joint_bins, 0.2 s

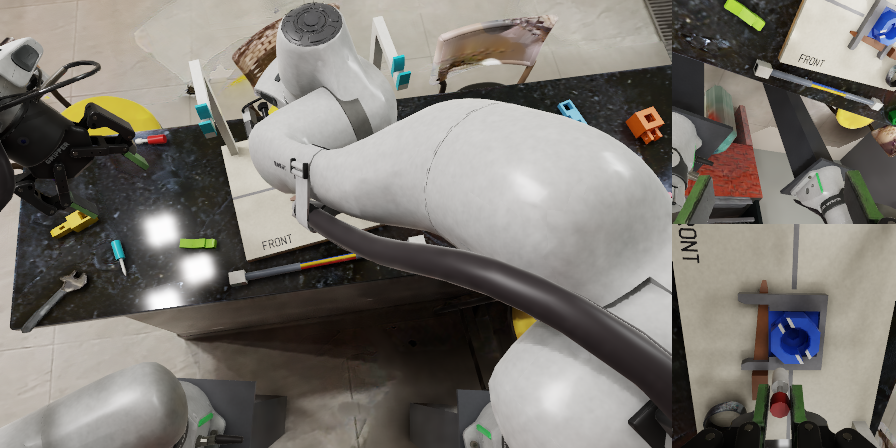R joints 59 15 -21 -120 7 136 -73, 466 58 155, 4 2 -100, 95 32 4, 14. L joints 29 -32 -8 -142 -24 92 -11, 320 316 322, -14 -42 -90, 66 -71 23, 85. Camera 75 5 917, 32 2 -95, 4 -100 -1

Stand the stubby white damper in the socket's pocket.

127 133 130 132 129 128 129 0 128 128 128 128 128 127 128 253
